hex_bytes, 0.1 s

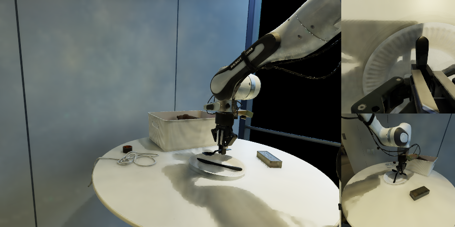R 224 267 761, -2 100 -2, 47 -1 -88, 13. Camera 322, 0 15 99, 100 -2 0

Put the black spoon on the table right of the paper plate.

84E7F77DA7FA8028E9FFE
